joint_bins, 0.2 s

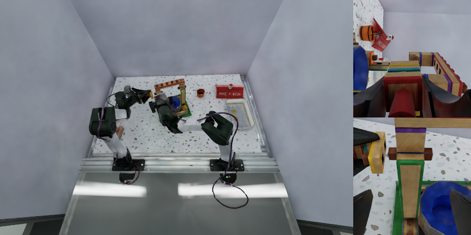R joints 62 109 67 41 46 -2, 350 95 203, 96 27 -2, 27 -96 4, 85. L joints 4 103 45 52 46 -87, 434 188 183, 74 -67 -5, 5 -2 100, 31. Camera -208 -47 932, 51 5 -86, 1 -100 -5

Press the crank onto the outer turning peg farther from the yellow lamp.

128 128 128 128 128 128 255 128 129 128 129 128 127 0
